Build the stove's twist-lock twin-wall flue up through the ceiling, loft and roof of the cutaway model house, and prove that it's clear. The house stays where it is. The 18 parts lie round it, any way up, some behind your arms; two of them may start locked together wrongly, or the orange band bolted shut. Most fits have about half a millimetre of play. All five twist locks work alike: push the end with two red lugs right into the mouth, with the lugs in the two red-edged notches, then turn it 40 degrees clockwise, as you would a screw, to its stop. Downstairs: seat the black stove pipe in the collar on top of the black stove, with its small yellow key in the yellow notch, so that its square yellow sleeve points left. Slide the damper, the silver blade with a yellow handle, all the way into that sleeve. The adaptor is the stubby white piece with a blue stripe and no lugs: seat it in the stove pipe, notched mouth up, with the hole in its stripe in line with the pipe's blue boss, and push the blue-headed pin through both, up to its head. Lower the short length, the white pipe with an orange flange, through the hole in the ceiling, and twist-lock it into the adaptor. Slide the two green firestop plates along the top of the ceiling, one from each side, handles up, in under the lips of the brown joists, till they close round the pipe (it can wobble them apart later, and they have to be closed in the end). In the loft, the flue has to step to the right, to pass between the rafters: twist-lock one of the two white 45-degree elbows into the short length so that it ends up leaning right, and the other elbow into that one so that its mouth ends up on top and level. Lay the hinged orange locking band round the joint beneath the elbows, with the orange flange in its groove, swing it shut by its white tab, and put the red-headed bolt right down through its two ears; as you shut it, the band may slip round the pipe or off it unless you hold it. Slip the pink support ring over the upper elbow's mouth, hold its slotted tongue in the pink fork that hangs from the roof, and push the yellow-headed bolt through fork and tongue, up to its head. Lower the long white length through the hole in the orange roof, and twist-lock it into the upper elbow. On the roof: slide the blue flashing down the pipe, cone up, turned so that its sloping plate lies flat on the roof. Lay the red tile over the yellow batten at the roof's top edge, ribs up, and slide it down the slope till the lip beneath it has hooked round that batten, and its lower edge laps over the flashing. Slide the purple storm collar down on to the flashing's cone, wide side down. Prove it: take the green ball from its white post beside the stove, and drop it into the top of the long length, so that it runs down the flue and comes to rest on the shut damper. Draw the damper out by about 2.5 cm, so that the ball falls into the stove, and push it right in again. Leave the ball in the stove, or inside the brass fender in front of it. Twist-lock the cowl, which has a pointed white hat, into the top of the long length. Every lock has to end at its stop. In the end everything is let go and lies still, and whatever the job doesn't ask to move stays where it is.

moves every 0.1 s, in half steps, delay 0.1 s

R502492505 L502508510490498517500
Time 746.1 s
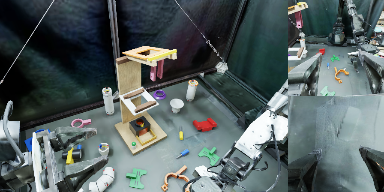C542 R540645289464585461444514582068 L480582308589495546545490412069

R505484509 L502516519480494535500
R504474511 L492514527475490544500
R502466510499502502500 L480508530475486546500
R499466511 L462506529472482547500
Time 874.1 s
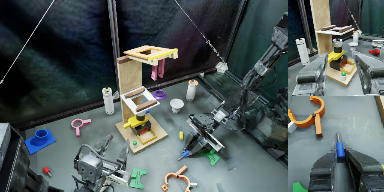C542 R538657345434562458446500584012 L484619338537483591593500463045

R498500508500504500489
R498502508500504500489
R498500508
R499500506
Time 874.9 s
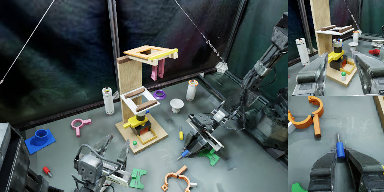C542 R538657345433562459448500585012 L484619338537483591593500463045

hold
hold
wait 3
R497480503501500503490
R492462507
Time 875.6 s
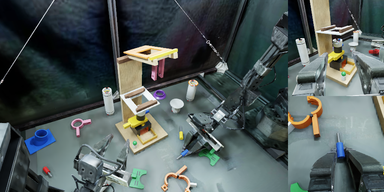C542 R538657346433563460448500585012 L484619338537483591593500463045

R463446533507498519490
R434438558514494533490
R418432579517492539490
R416428587520492542490
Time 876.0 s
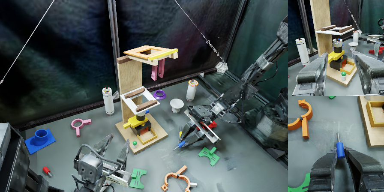C542 R531650356428558463447488584012 L484619338537483591593500463045

R426430589523494541490
R433432588524494539490
R446440579521494532490
R457446570519494526490
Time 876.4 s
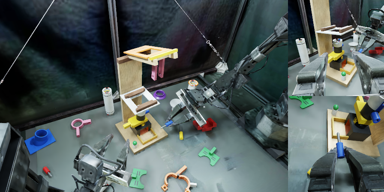C542 R522641372418548469450466580012 L484619338537483591593500463045

R465454557517496521490
R472460547515496520490
R477466536512496517490
R478468529510496516490
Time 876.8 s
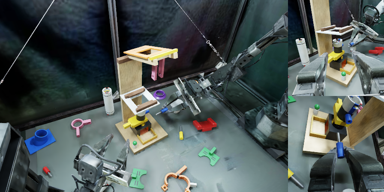C542 R519637382414543472452454575012 L484619338537483591593500463045

R474474512506496511490
R470480497503498508490
R468482488502498505490
R471482482500496504490
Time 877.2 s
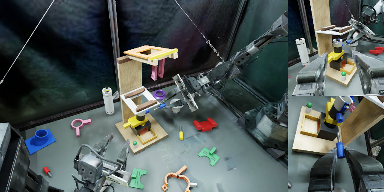C542 R517636385413542474454451574012 L484619338537483591593500463045

R473482481499496506490
R480482486499496506490
R483482488500496504490
R483480488499496506490
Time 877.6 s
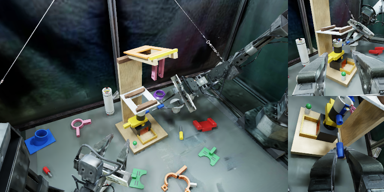C542 R516636384413542473454451574012 L484619338537483591593500463045

R483480488499496506490
R483480488499496506490
R487484490
R492490494
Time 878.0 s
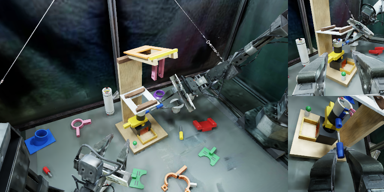C542 R514635383413541472453450573011 L484619338537483591593500463045

R495492497
R498494499
hold
hold
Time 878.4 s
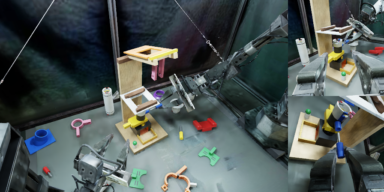C542 R514634382413540472454450573011 L484619338537483591593500463045

hold
R498498499
R496498498
R495498497
R495498497
R495498497501502498490
R495498497
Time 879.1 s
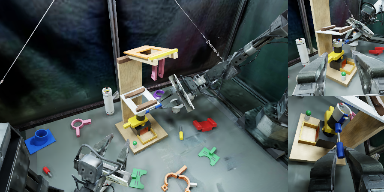C542 R513634382413540472453450573011 L484619338537483591593500463045

R496498498
hold
hold
hold
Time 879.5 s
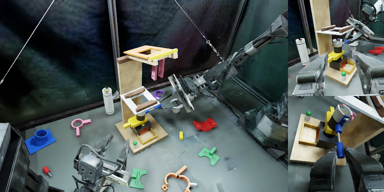C542 R513633382413540472454450573011 L484619338537483591593500463045

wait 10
R500502500
R498502499
R496502498500502500490
R495502497
R494504495
R494504495
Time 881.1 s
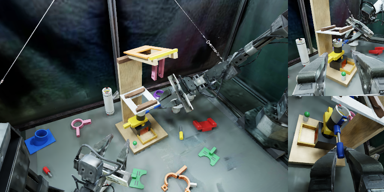C542 R512633381412540473455450574011 L484619338537483591593500463045

R495504496
R497506497
R498506499
R499506497
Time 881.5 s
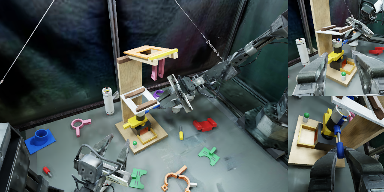C542 R512633381412540473455450574011 L484619338537483591593500463045

R498504499
R499504497
R500504500
hold
hold
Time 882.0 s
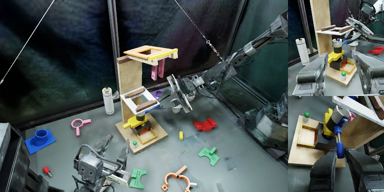C542 R511633381412540473454450573011 L484619338537483591593500463045

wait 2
R499498497502500496490
R497498497503500493490
R491496491503500495490
R485494489
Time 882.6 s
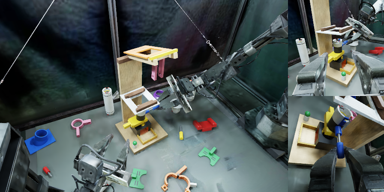C542 R511634380414543473453450573011 L484619338537483591593500463045

R491494491
R489496491
R488498492
R490500493
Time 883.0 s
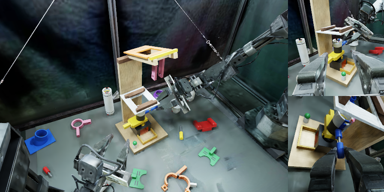C542 R509633379414543474453449572011 L484619338537483591593500463045

R488500492
R485498489
R487498490
R493498492
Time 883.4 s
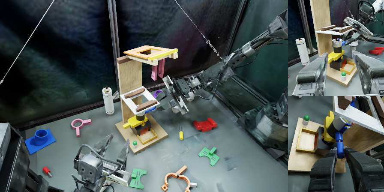C542 R507633378414543474453450572011 L484619338537483591593500463045

R495498496
R498500495
R498500495
R497498497
R497498497
R497496497
R500500496
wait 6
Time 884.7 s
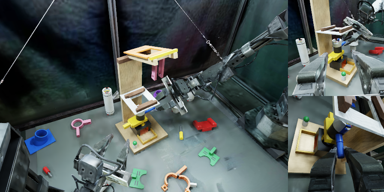C542 R507633378414543474453450573011 L484619338537483591593500463045

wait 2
R501500498500500500514
R498500499500500500512
R501500498500500500509
R502500510
R503500512
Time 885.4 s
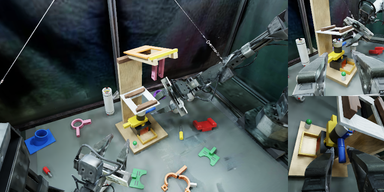C542 R506633376414543473452450572022 L484619338537483591593500463045

R502500510
R503500512
R503500508
R502500505
hold
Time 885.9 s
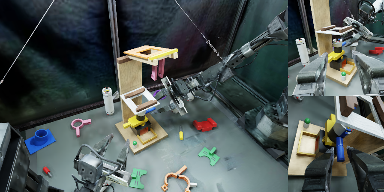C542 R506633377414543473453450573022 L484619338537483591593500463045

hold
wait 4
R507498503500500500539
R513496506500500500539
R515494505500500500526
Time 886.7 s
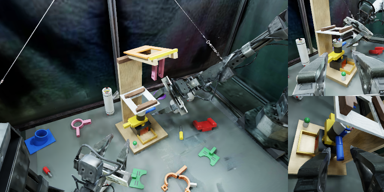C542 R507633378414543474453450572054 L484619338537483591593500463045

R517494506500500500507
R522490506
R528486506
R533484509
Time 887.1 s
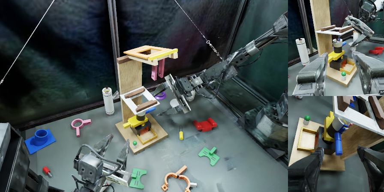C542 R511631379413543474453449572060 L484619338537483591593500463045

R534484507
R531488519497500501500
R528490530495500502500
R531492556488500503500
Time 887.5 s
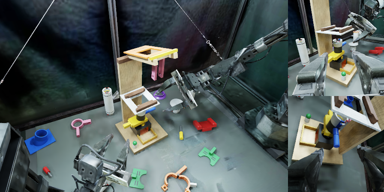C542 R516628383413542474454449573060 L484619338537483591593500463045

R537494578482500505500
R549498591478500505500
R556500589476498504500
R559496578476496504500
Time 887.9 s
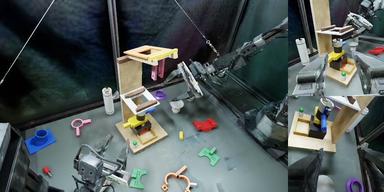C542 R525627397411536470456457579060 L484619338537483591593500463045

R562498570477496503500
R561500554479496503500
R556500546481496502500
R550500534482496501500
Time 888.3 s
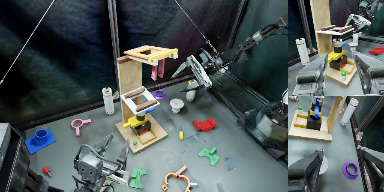C542 R536626408411530465456466583060 L484619338537483591593500463045

R546502530482498501500
R545502527484498501500
R544502525484498501500
R543500522485498500500
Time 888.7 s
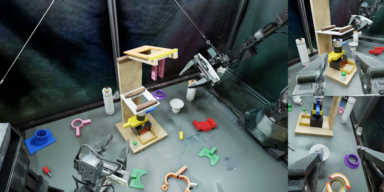C542 R544625412411526462456474586060 L484619338537483591593500463045

R540502518485498500500
R536502517487498500500
R534502518487498500500
R527502517488498503500
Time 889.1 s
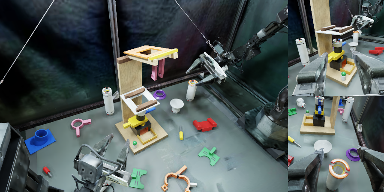C542 R551625415411523460456481588060 L484619338537483591593500463045

R525504518488500503500
R521508516488500503500
R519508515490500502500
R517510515489500504500
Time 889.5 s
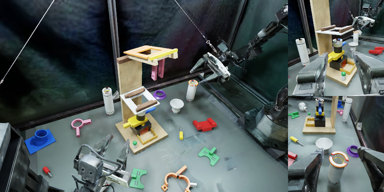C542 R555625418411519459457485589060 L484619338537483591593500463045

R517514512489500504500
R513516510489500504500
R511516509491500505500
R510518507491500505500
